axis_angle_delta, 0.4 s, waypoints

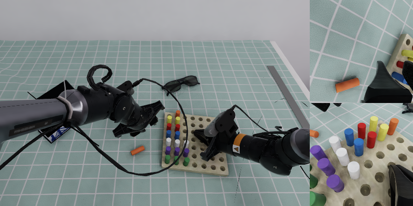R 331 -114 25, 58 60 -55, 71 -70 -1, 0. L 341 40 65, 35 -31 -88, 34 -83 43, 30. Camera 25 32 554, 63 -2 -78, -2 -100 2

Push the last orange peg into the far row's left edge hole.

right position: -0.1 -0.2 -0.4; rotation: -0.66 0.74 0.15 1.6
left position: -1.7 1.5 0.6; rotation: 0.27 -0.63 -0.73 22.8; gripper: 3.1
